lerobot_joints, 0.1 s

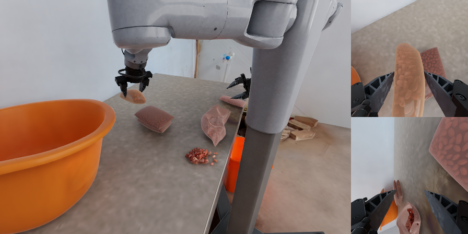R joints -83 4 13 -114 143 -3 37, 274 -242 91, 68 59 -44, -33 -28 -90, 59. L joints -8 -19 21 -111 -123 45 38, 443 260 177, 40 -8 -91, -21 -98 0, 62. Camera -205 701 486, 60 -64 -47, -73 -68 0
{"right_j1.pos": -82.9, "right_j2.pos": 4.1, "right_j3.pos": 12.9, "right_j4.pos": -114.3, "right_j5.pos": 143.2, "right_j6.pos": -2.7, "right_j7.pos": 36.6, "right_grip.pos": 71, "left_j1.pos": -7.7, "left_j2.pos": -18.6, "left_j3.pos": 20.7, "left_j4.pos": -111.2, "left_j5.pos": -122.7, "left_j6.pos": 44.6, "left_j7.pos": 37.8, "left_grip.pos": 75}

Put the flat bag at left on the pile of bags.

{"right_j1.pos": -84.7, "right_j2.pos": 6.7, "right_j3.pos": 10.2, "right_j4.pos": -112.5, "right_j5.pos": 146.0, "right_j6.pos": -3.5, "right_j7.pos": 41.9, "right_grip.pos": 72, "left_j1.pos": -7.7, "left_j2.pos": -18.6, "left_j3.pos": 20.7, "left_j4.pos": -111.2, "left_j5.pos": -122.7, "left_j6.pos": 44.6, "left_j7.pos": 37.8, "left_grip.pos": 26}
